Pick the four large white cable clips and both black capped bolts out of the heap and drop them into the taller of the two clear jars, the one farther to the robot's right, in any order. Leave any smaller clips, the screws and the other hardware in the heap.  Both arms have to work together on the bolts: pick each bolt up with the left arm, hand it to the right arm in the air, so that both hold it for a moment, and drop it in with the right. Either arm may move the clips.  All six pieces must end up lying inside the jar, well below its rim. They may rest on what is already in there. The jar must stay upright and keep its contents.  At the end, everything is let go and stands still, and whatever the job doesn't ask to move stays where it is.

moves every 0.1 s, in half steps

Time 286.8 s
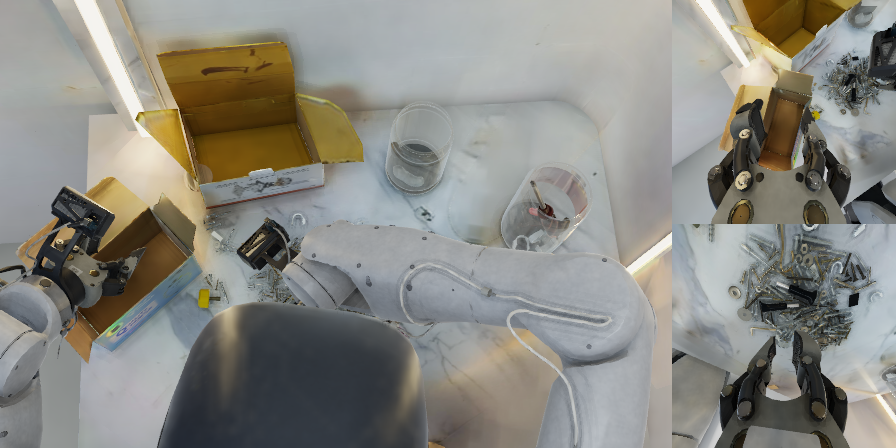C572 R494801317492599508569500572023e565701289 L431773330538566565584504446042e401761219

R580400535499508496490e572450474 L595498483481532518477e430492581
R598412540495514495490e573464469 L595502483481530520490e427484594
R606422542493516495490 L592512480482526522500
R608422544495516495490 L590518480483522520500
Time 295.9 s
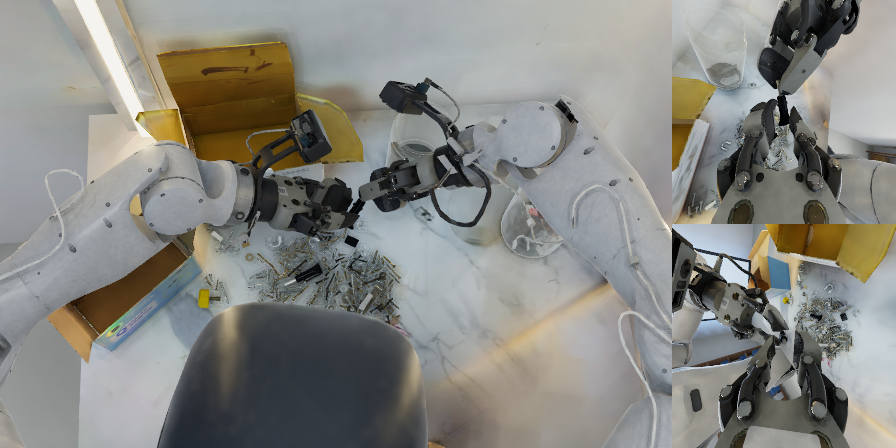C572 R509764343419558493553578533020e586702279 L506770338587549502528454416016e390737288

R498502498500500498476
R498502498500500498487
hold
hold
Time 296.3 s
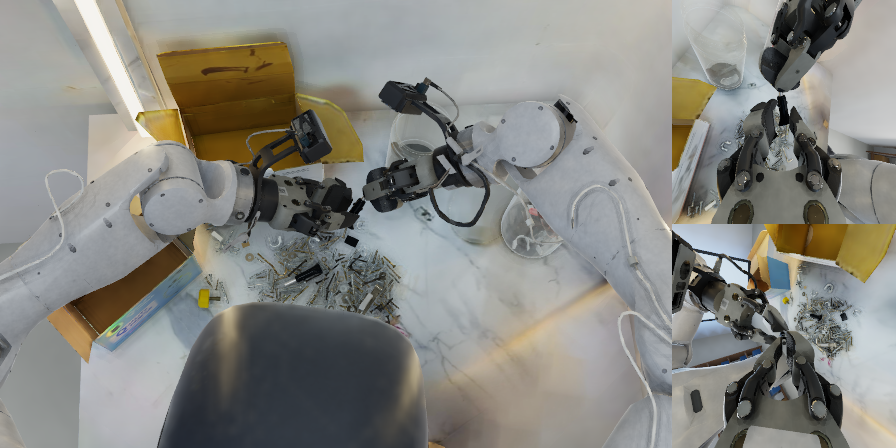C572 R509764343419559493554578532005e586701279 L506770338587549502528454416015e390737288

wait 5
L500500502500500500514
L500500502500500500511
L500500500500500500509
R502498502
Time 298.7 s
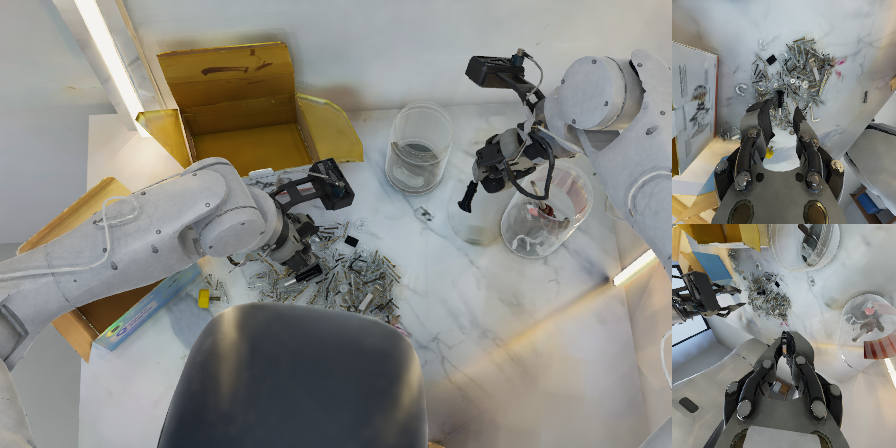C572 R547757347459591499589541519004e590686274 L490794331534594506546489412025e397734295

R588488513498512449497 L498568488505506554500
R588494511498512449497 L498562492505504546500
R586496512497512452497 L501558494503506536500e571482531
R579500509497508462497 L498550498502502520500e543480522
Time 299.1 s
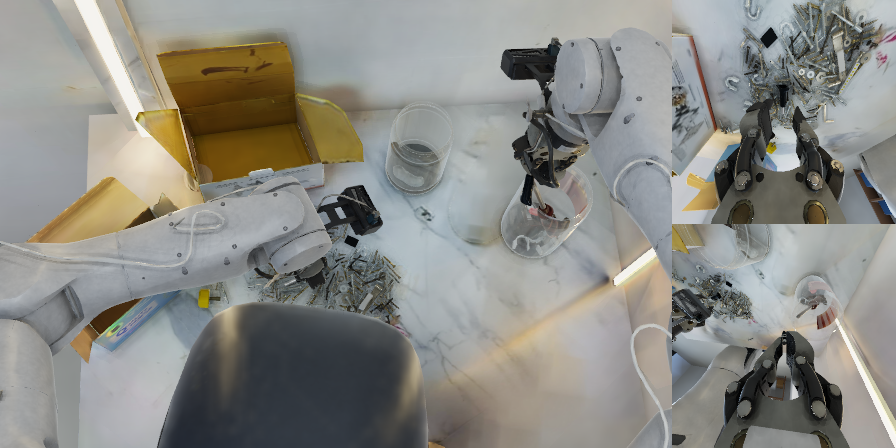C572 R565757349492600499599509511004e586679275 L490806329506600507545504411025e411733301

R573504510499506472497 L496540503504502509500
R556506507499504484497 L496524501
R540506506 L500510498
R521506502 Le502484508
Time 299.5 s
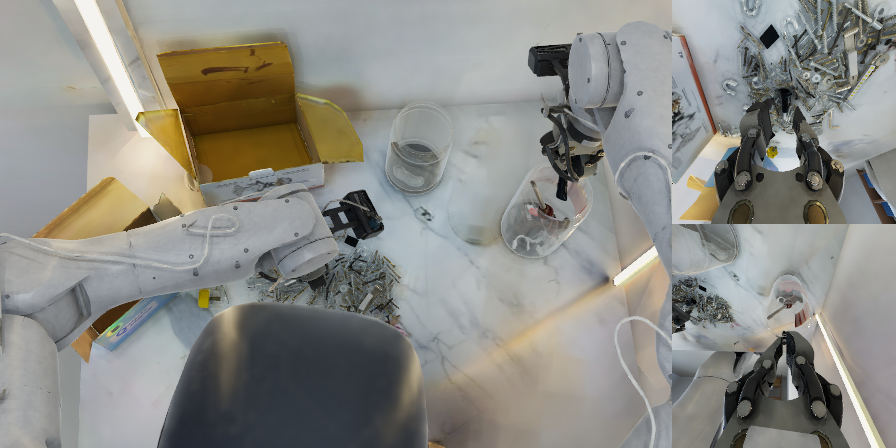C572 R575758351501600498600499509004e584679276 L489810329504600508544506410025e414732303

R508504498 Le502484508
L496500503
hold
hold
hold
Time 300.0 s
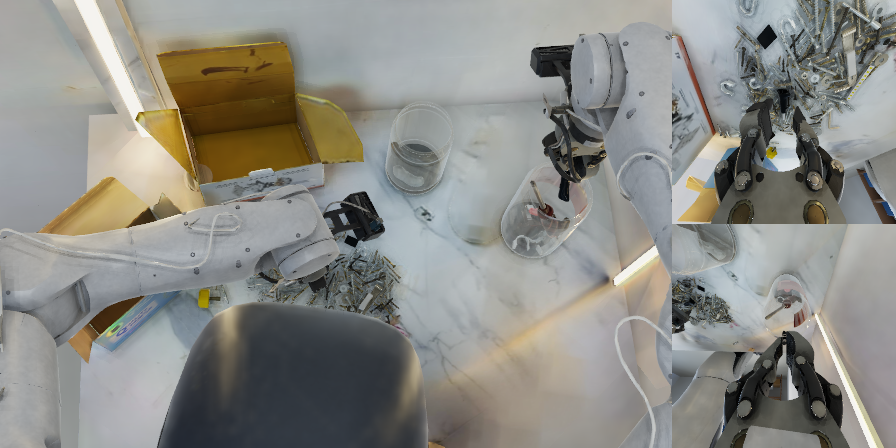C572 R575758351501600498600499509004e584680276 L489810329504600508544506410025e414730303

R502500500500500500521 L496514503
R502500500500500500521 L496526503
R502500500500500500517 L496534499
L497536494
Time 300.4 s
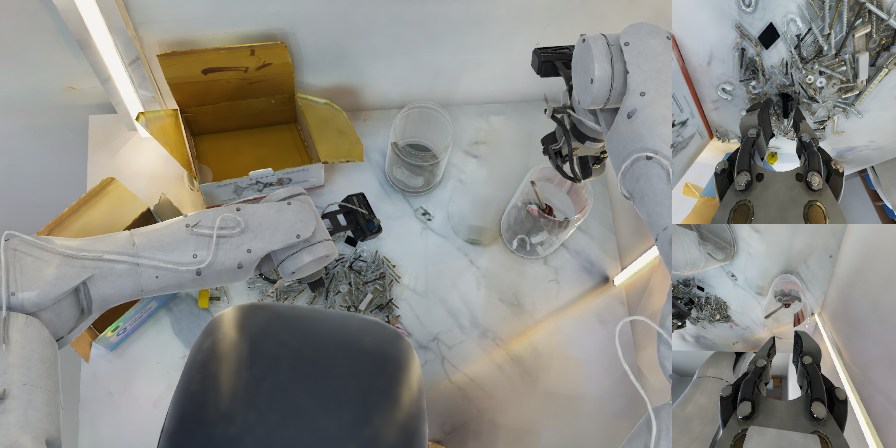C572 R575758351501600498600499509023e584680276 L489814330504600509544506410025e414731303

Re490486502 L499528496e507496505
Re488484502 L499520496e507490507
R501496504 L500508502
R499496504 L500504502
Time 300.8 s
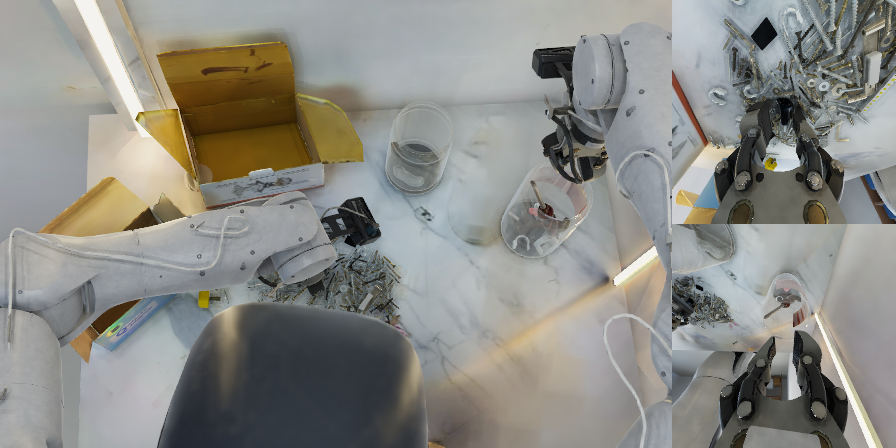C572 R576759350501600498600499509024e583678276 L488818330504600509544506410025e415730303

R498498502 L502504498500500500474
L500502498498500500474
L500502498498500500484
L500502498500500500484
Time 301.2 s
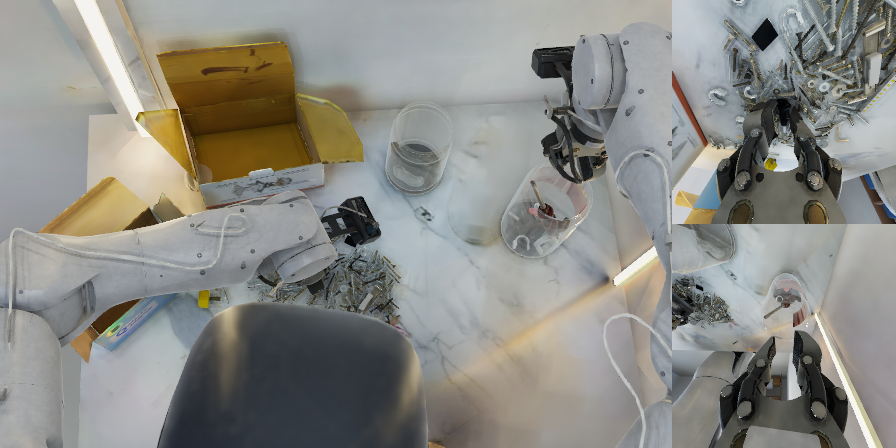C572 R575758350501600498600499509024e583678276 L489818330504600508544506410017e415730303

L500502498500500500484
hold
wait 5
L500488498
L500476498
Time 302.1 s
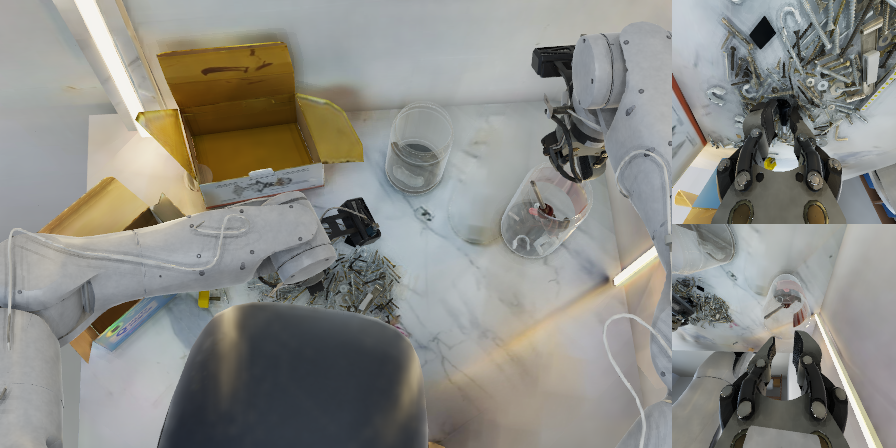C572 R575758351501600498600499509024e583678276 L488817329504600508544505410017e415730304

L500446500498498498490
L501422504497494496490
L504420507485480487490
Re488488502 L507430507471468477490e470472504
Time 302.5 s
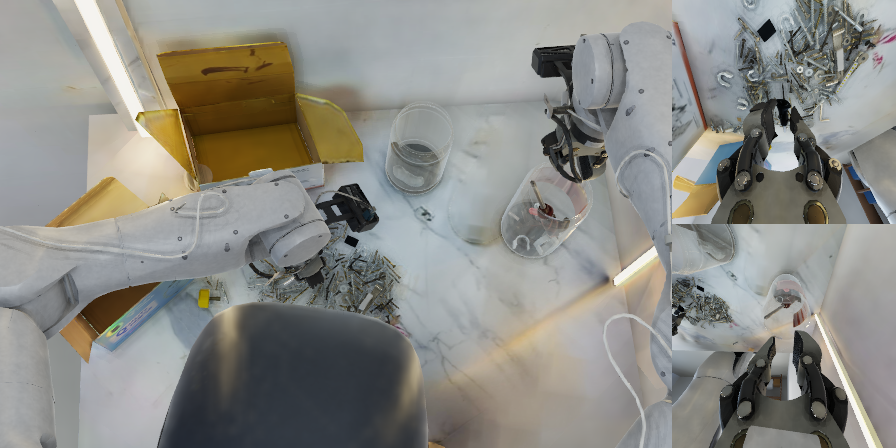C572 R575758351501600498600499508024e582678276 L489804328510600498552493415017e411726304

Re486486503 L504438511466460474490e467478500
L503440518467458476490
L505444515464458474490
L506446511462458473490
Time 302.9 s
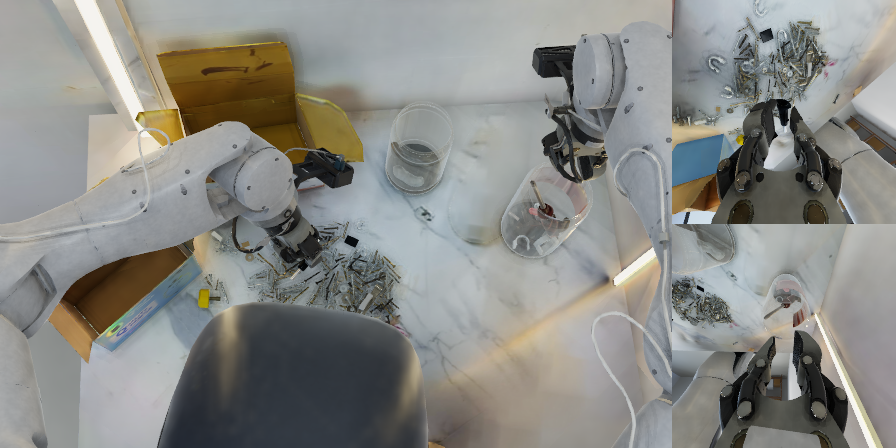C572 R575758351501600498600499508024e581676276 L491793329532592478570462439017e404725303

R479496496 L506448509462456475490
R460494492 L506448511462458475490e471502487
R430486487501504506500 L509448513462458473490e471502487
R413480482502508512500 L507448517462458475490
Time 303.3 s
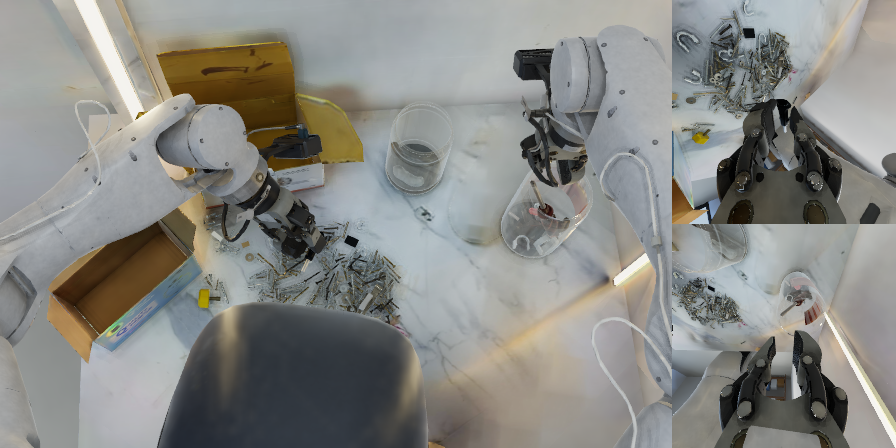C572 R566757349499600498600501505024e580673275 L493781331556576467573436477017e399727300

R391468476502514518500 L509448515462458475490
R382458472503520524500e504470479 L511450514464458474490
R378448473503522526500 L511450516464458474490
R382444470503522526500 L513450516462460473490
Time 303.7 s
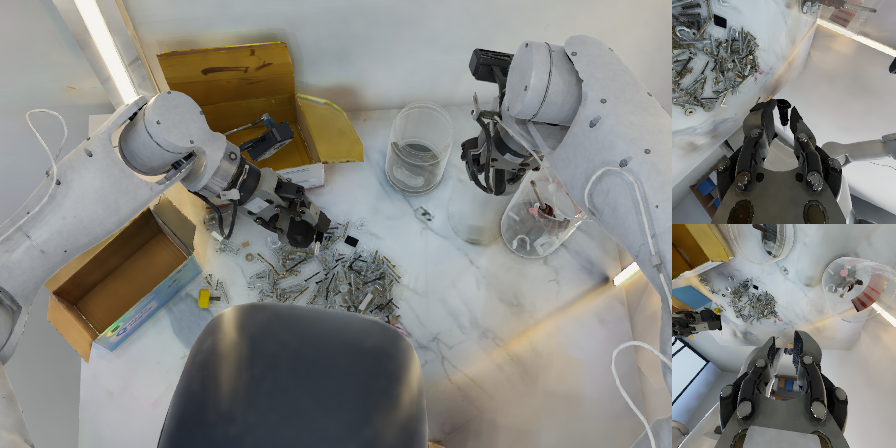C572 R545750344485599500598515492024e581668272 L496772334576558470563424512017e394731295

R382442470503522526500 L513450516462460473490
R384442470503522526500 L513452516462460473490
R382444472503520526500e524510489 L515452515464460472490
R382448470503520526500e524518495 L515454515464460474490
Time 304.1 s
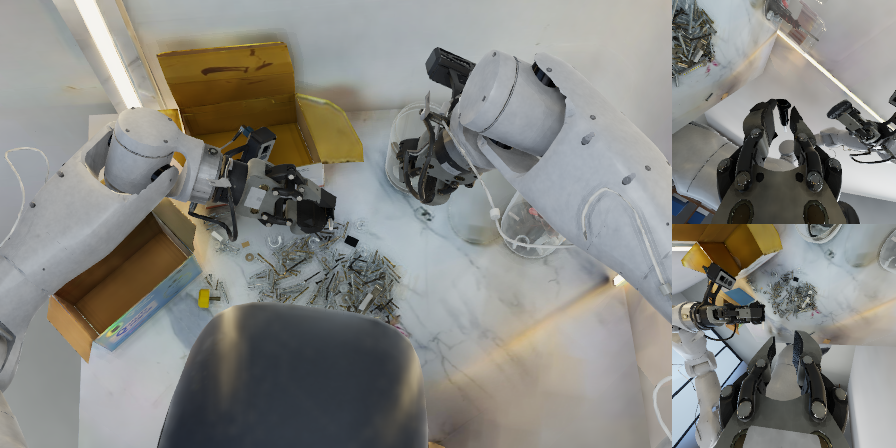C572 R519737339466594508590535473024e584667269 L499761338594532485535423553016e391740287

R398482477502514520500 L515456513469468478490
R417512484500506510500 L516458511474474481490
R447532492 L514462511483482487490
R469534496e480496512 L514462509492490491490
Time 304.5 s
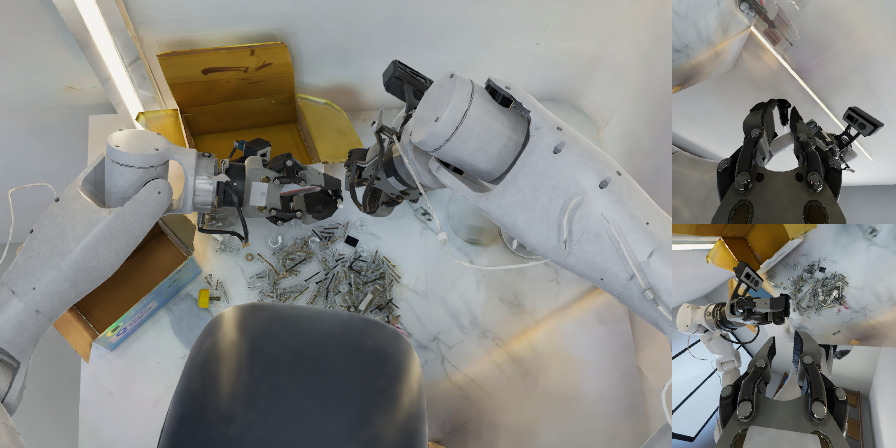C572 R504739336460591510585542469024e584670271 L502754342598520497516430570016e391746280

R487522498e484490503 L509474506497496494490
R500508500 L506486499e497492507
Le495490505
hold
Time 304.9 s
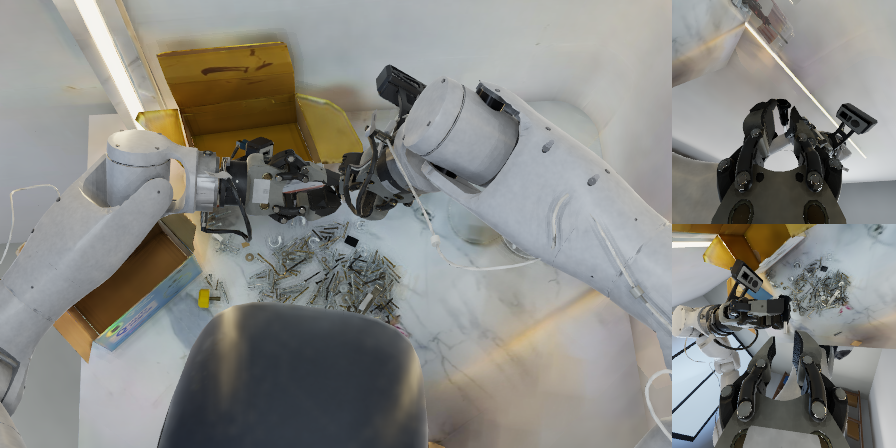C572 R504740336460591510586541469024e582669272 L502752342598518498514431571016e391746281

L500494502
L500494502
hold
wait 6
R496510503
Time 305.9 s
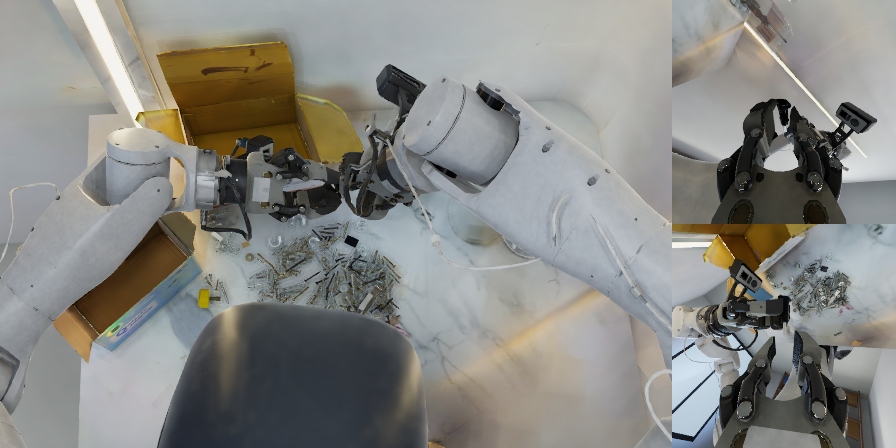C572 R504740336460591510586541469024e582669272 L502751342598518498514431571016e391745281

R491520506
R489528504
R490528502e483494507
R492522502e482488503
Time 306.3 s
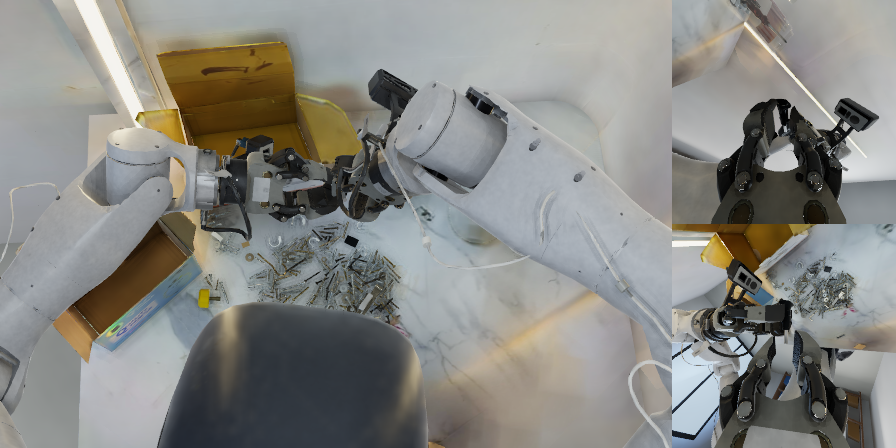C572 R501745337459591510585542469024e580669274 L502751342598518498514431571016e391745281

R499516504
R498508502
R498504500
R500504500500500500476e491488498
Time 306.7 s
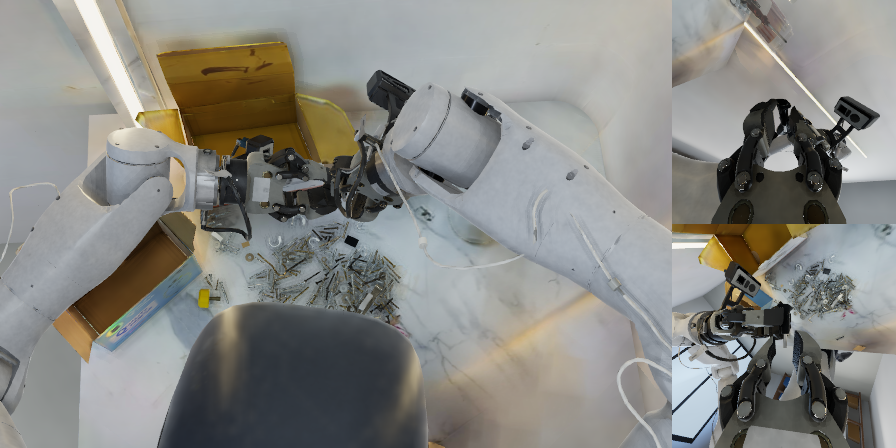C572 R501746338459591510586542469019e578668274 L502751342598518498514431571016e391745281

R500504500500500500476e493488497
R502502502502500498487
hold
hold
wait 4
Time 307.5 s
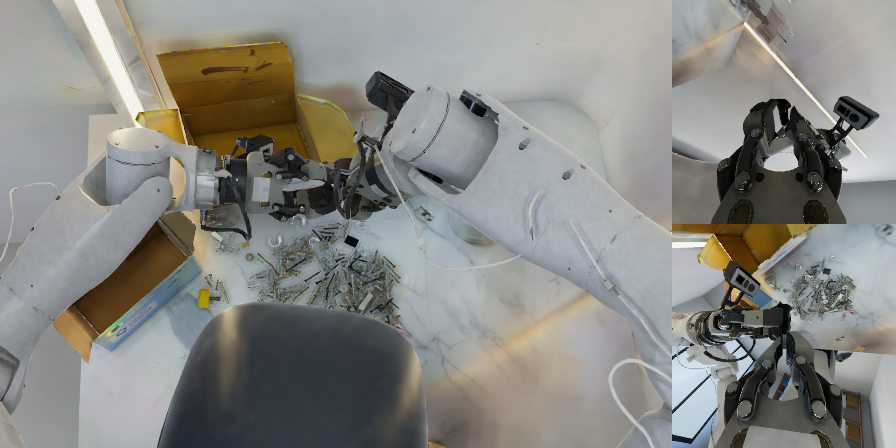C572 R501747338460591510586541469004e577667274 L502751342598518498514431571016e391745281

hold
L500500498500500500514
L500500498500500500511
L500500500500500500508
L500502500
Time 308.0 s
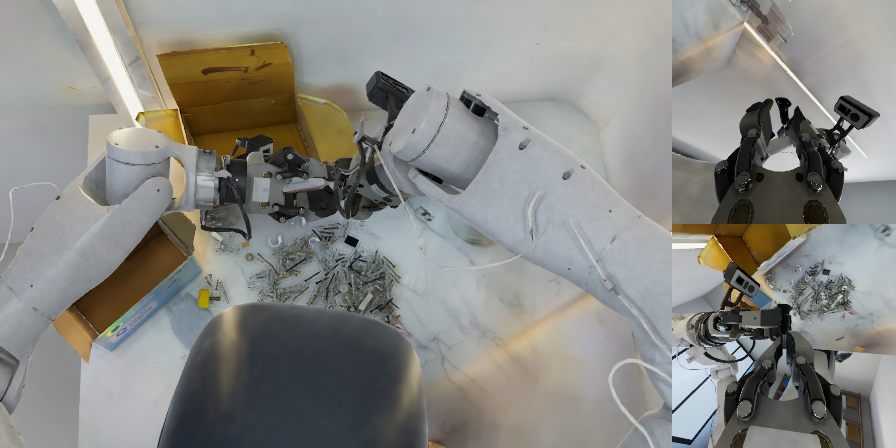C572 R501747338460591511586541469004e578667273 L502751342598518498514431571025e390745281

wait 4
R512496500 L480498500
R526492499 L460494502
R553492502 L434488505
R572494502 L423486501
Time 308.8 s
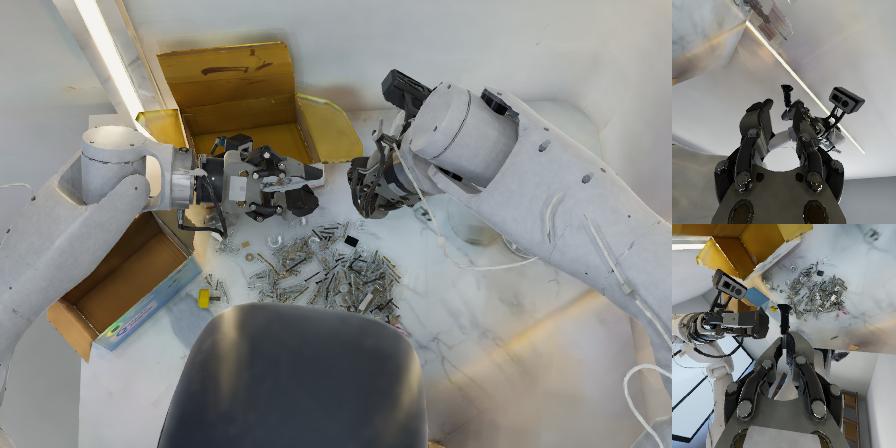C572 R508745338460591510586541470004e580666271 L493749342598518498514431571025e385742279

R601504507498494492497 L433490503e453462489
R620514509497486484497 L453492501e464466495
R633524515497482476497 L480496500
R635530514499476472497e510510500 L494496501
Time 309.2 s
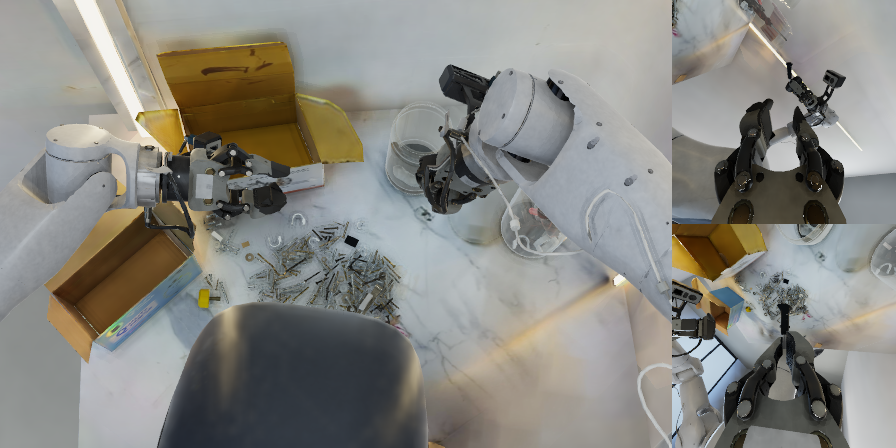C572 R532749339472596505594529482004e584666268 L485748342598518498514431571025e379737277

R635530512498474470497e509516504
R631532511497476472497
R633532511496474470497 Le493484507
R631532511496474470497 Le491482508
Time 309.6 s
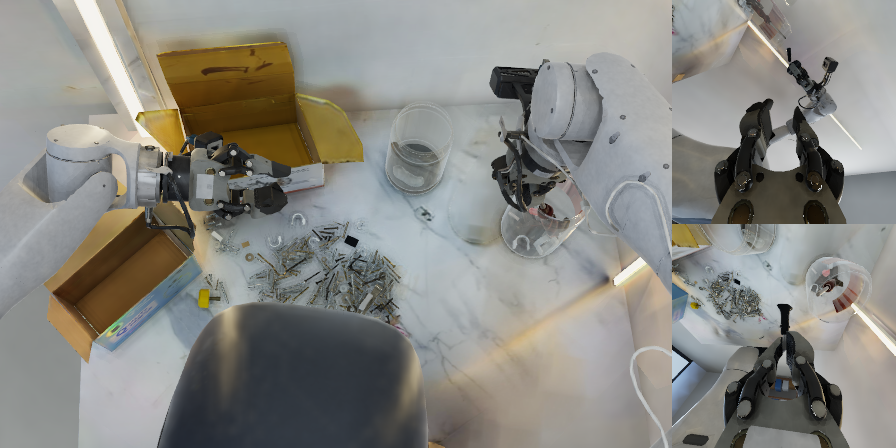C572 R559755341492600500600508502004e585668269 L485748342598517498514431571025e379736278

R610526509498482478497
R591522505497490486497e515522503
R565516501499496494497e518520498
R545514501
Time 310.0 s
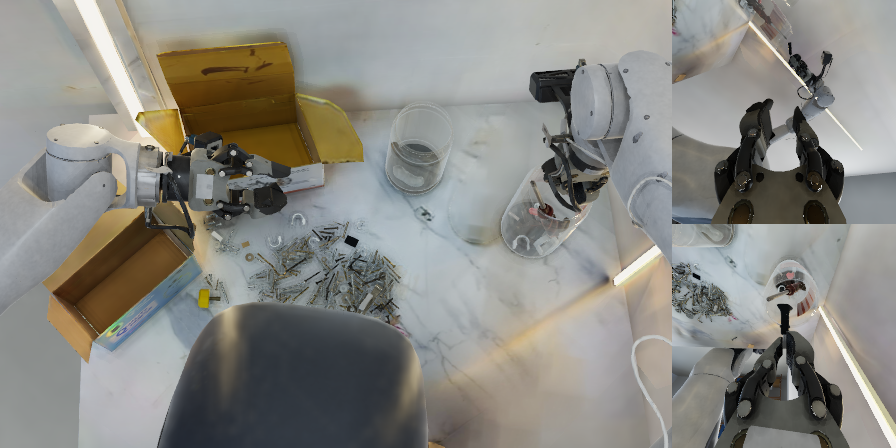C572 R575758342501600499600499509004e586671270 L485748342598518498514431571025e378735278

R523508502
R510506500
hold
hold
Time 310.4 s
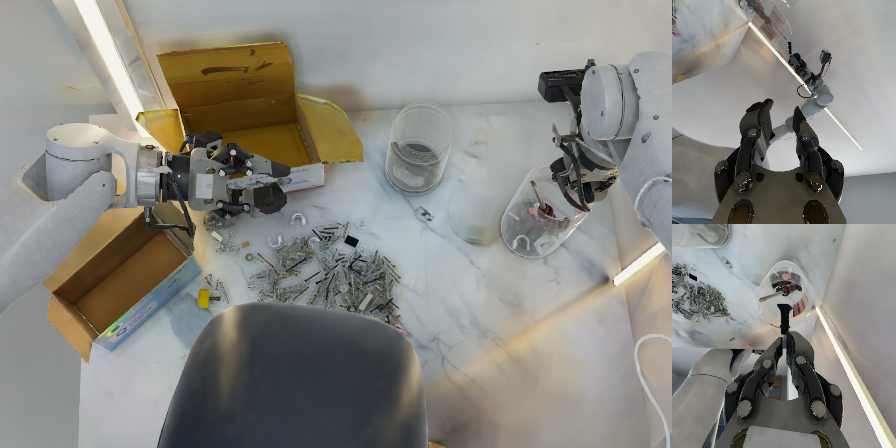C572 R577759343501600499600499509004e587672270 L485748342598518498514431571025e378735278

R500502498498500500521
R500502498498500500521
R500502500500500500516
hold
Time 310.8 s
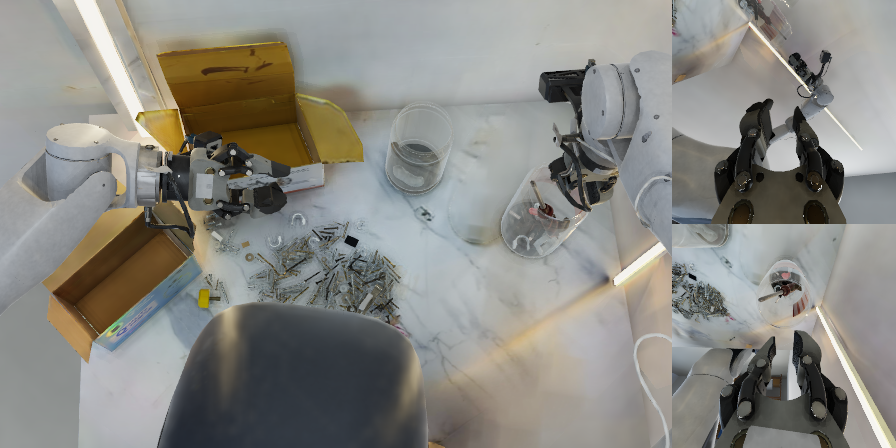C572 R577759342501600498600499509023e587672270 L485748342598518498514431571025e378735278

hold
hold
hold
hold
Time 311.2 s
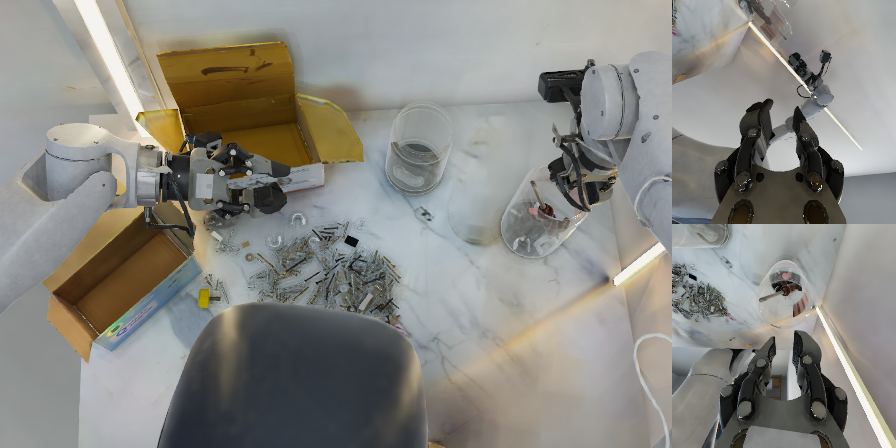C572 R577759342501600498600499509023e587672270 L485748342598518498514431571025e378735278

hold
R489494488
R479488476
R464476464
R457470457
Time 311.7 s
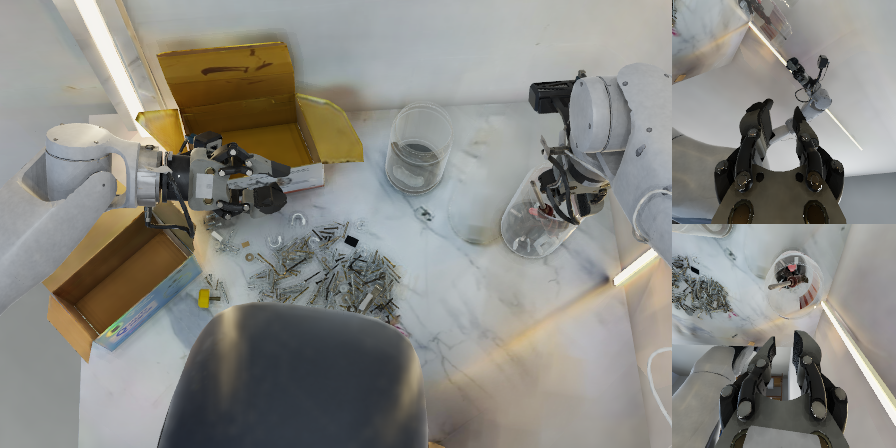C572 R573757338501600498600499508023e588669267 L485748342598518498514431571025e378735278

R462474465
R473480475
R486488489
R493494497
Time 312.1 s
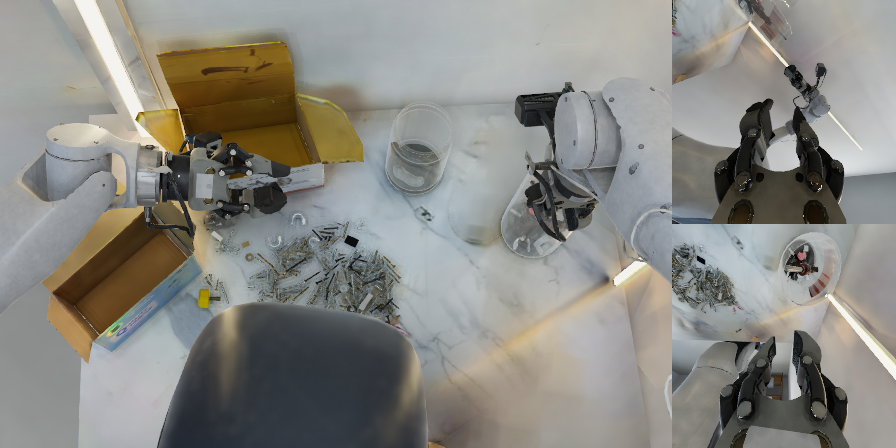C572 R568754332501600498600499509023e589665263 L485748342598518498514431571025e378735278

R498496502
hold
hold
hold
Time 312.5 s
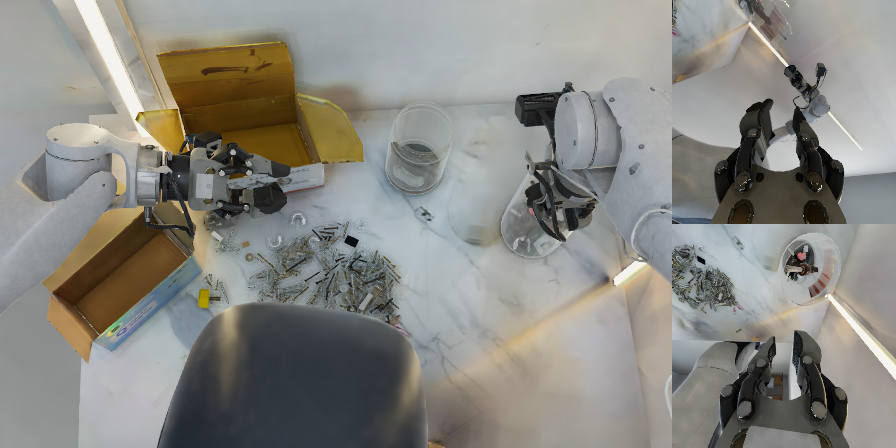C572 R568754332501600498600499509023e589665263 L485748342598518498514431571025e378735278

hold
hold
hold
hold
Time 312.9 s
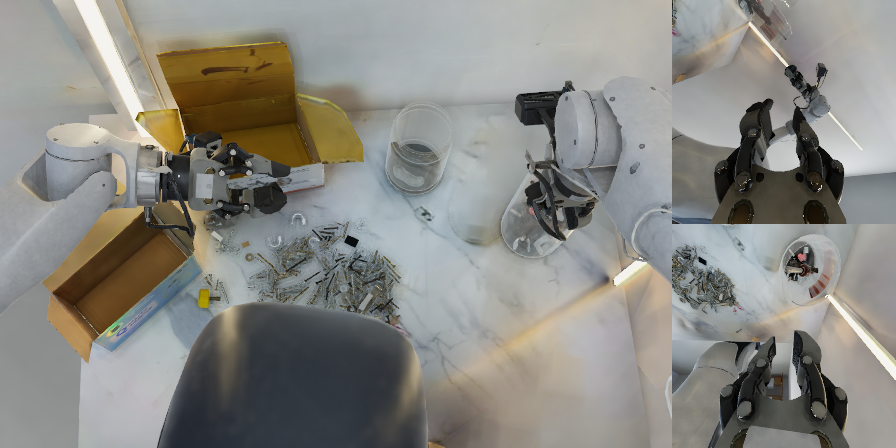C572 R568754333501600498600499509023e589665263 L485748342598518498514431571025e378735278

hold
hold
hold
hold
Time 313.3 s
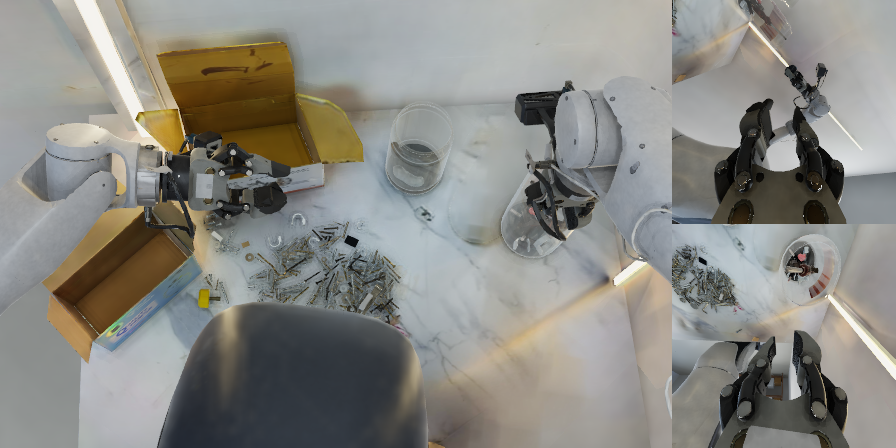C572 R568754333501600498600499509023e589665263 L485748342598518498514431571025e378735278

done
